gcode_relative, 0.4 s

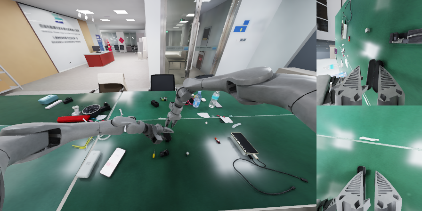R 576 -67 47, 7 20 -98, 23 -96 -18, 44. L 489 -57 43, 28 -70 -66, -27 60 -75, 70. Base. Camera 50 27 647, 81 0 -58, -1 -100 -1

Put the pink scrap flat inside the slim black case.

T1 G91 G1 X2.6 Y-5.9 Z11.4 A-1.4 B-1.2 C0.0 S44.2
